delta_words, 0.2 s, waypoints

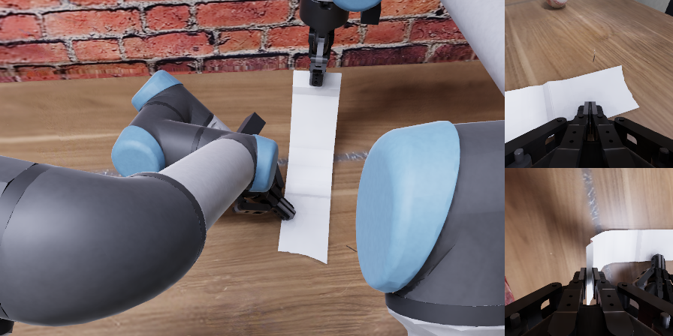R 107 627 724, -1 100 -4, -13 -5 -99, 8. L 52 777 555, 71 61 -34, -44 1 -90, 1. Camera 799, 0 77 64, 100 0 0

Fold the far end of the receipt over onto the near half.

R right 3 down 14 away 9 tipnear 1 close 8 L close 1
